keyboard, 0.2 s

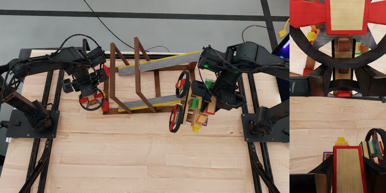R 220 758 278, -29 84 -46, -96 -25 15, 31. L -242 943 448, 0 100 0, -94 0 -35, 31. Camera 1029, 1 92 40, 100 -1 0

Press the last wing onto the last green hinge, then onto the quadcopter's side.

R> x19 L> d2 f1 w3 x18
